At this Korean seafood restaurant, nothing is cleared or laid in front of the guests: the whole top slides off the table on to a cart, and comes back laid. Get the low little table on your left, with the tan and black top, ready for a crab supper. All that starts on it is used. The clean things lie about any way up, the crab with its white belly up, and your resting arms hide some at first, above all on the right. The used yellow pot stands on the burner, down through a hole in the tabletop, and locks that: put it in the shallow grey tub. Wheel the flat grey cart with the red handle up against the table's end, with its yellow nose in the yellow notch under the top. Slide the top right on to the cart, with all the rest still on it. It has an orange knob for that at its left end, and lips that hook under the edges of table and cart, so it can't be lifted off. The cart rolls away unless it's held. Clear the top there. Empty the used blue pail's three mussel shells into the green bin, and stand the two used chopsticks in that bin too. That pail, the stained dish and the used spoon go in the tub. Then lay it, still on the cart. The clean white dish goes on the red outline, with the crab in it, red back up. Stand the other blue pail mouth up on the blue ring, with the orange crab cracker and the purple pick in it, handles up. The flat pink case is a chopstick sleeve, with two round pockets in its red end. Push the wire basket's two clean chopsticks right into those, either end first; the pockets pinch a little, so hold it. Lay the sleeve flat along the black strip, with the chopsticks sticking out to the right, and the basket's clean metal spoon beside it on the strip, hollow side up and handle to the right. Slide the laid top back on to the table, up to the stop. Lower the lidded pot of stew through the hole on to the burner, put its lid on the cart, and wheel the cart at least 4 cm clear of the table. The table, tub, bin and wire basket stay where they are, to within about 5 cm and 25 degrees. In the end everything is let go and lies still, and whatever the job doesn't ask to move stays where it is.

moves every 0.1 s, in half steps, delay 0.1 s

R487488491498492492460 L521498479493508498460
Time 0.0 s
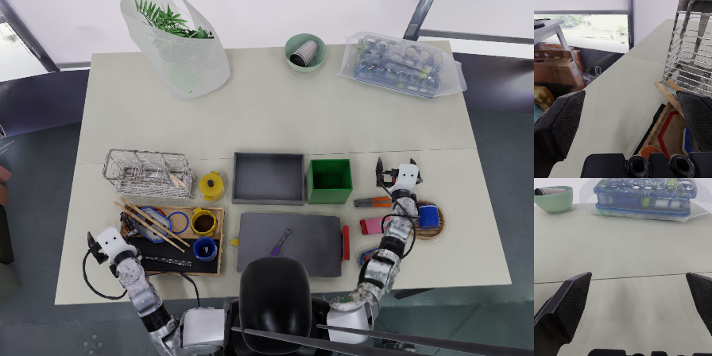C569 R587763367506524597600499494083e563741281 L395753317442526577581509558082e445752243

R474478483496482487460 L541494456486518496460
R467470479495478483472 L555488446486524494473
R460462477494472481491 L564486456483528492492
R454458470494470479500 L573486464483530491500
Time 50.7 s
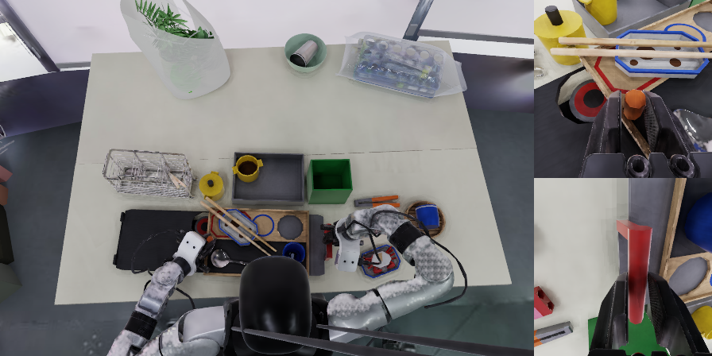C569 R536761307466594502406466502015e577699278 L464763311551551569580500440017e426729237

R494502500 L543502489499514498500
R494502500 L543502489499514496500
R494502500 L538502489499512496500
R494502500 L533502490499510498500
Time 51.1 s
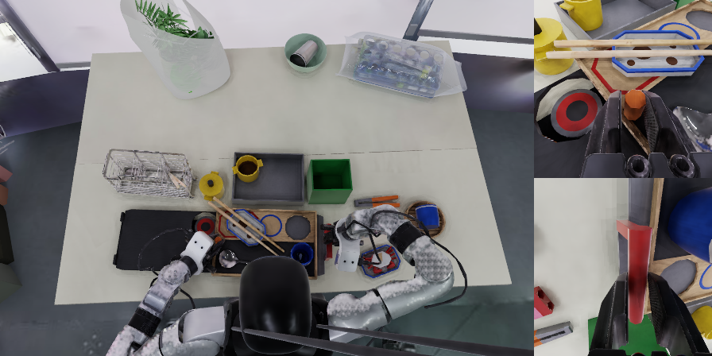C569 R536761307466594502406466502015e577699278 L469763310555551567577501436017e426730239

R494502500 L531500491499510498500
R494502500 L529500491499510496500
R494502500 L529500491499510496500
R494502500 L528500490499508496500
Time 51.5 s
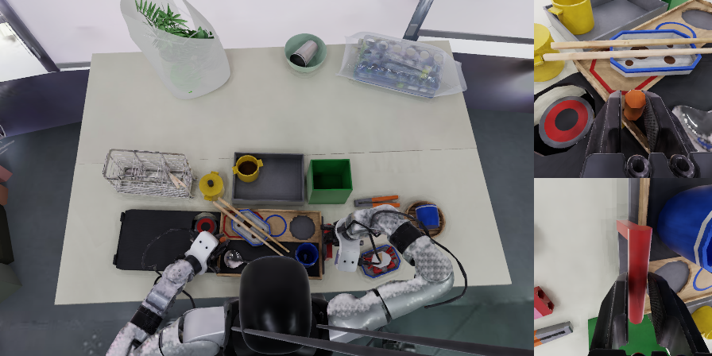C569 R536761307466594502406466502015e577699278 L472763310557550565575501433016e426731240

R494502500 L524500489499508498500
R494502500 L518500490499506498500
R494502500 L514500492
R494502500 L514500492
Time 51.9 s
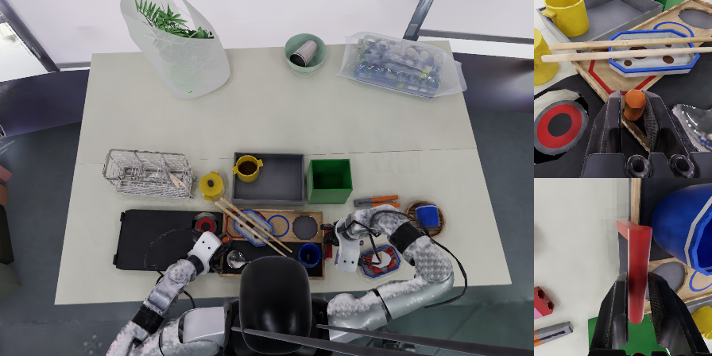C569 R536761307466594502406466502015e577699278 L473763310558550564574501433016e426731241

R494502500 L512500492
R494502500 L512500492
R494502500 L511500495
R494502500 L511500495
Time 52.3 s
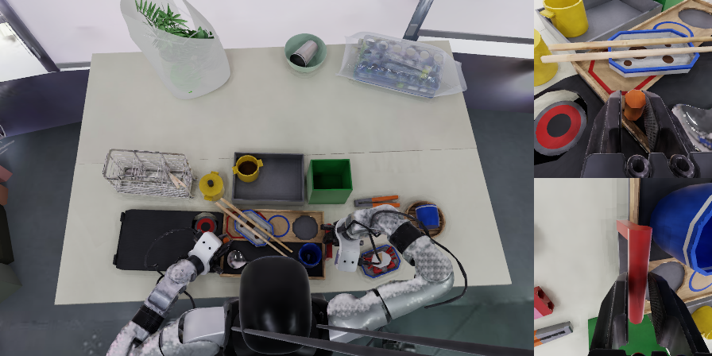C569 R536761307467594502406467502015e577699278 L474763310558550564574501432016e426731241

R494502500 L511500495
R494502500 L508500493
R492502500 L508500493
R492502500 L509500495
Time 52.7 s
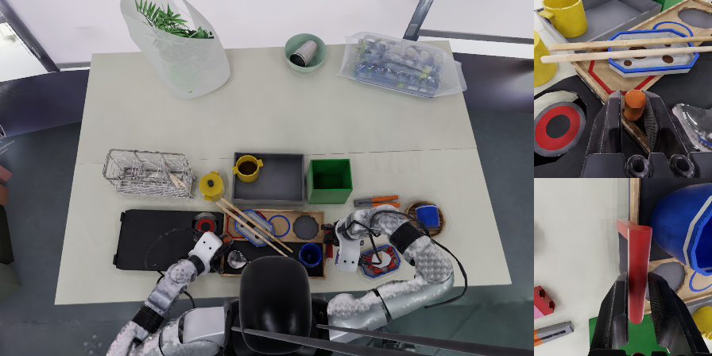C569 R537761307467594502406467502015e577699278 L474763310558550564573501432016e426731241

R492502500 L509500495
R492502500 L503500495
R492502500 L499498498499500498500
R492502500499500502526
R492502500499500502526
R495500497499498502519
hold
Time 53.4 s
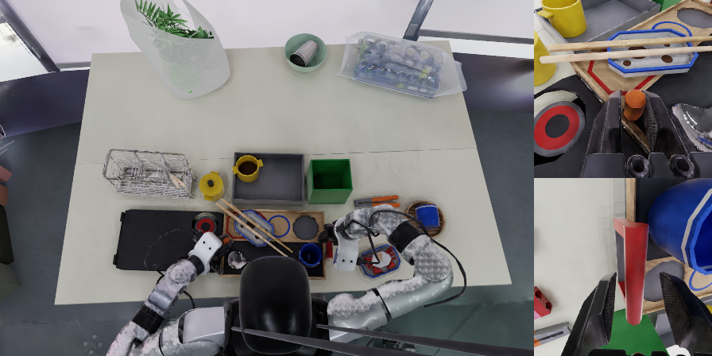C569 R536761308466594502406466503039e577699279 L474763309559550564573501432016e426731241

hold
hold
hold
R506470500
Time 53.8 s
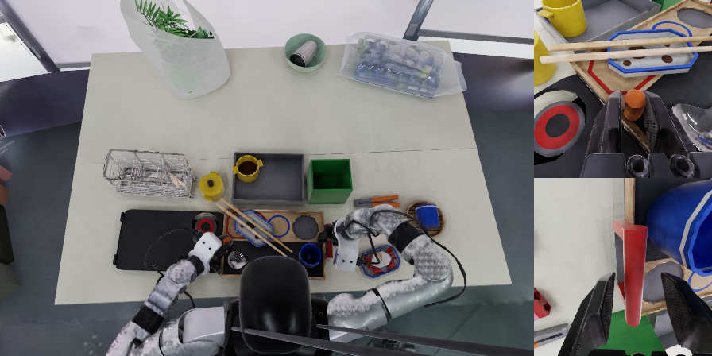C569 R535761308466594501406466503039e577699278 L474763309559550564573501432016e426731240

R510448499
R508440498
R501462496
R506468498498500501537
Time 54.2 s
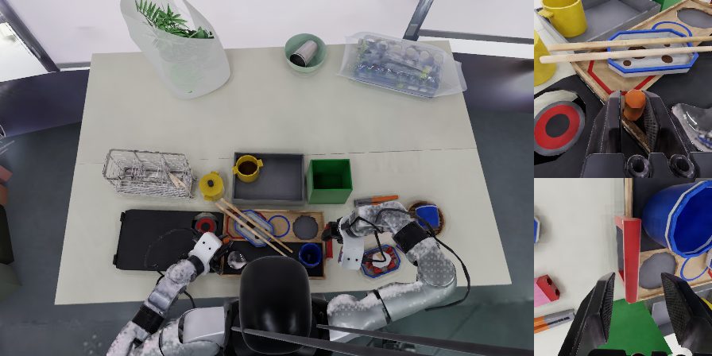C569 R537753307466594502406466503039e577696276 L474763309559550564573501432016e426731240

R511470501498500501537
R511468501501500502523
R510474499499500502505
R508478500
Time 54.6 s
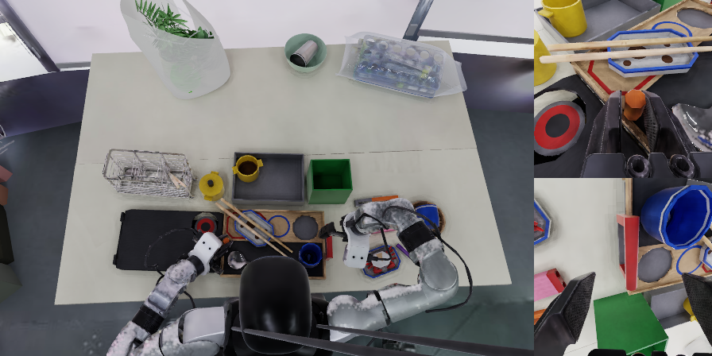C569 R540749307467594501406467503076e577695275 L474763309559550564573501432016e426731240

R506482500 Le495490504
R506482500 Le495488504
R506482500
R504482501
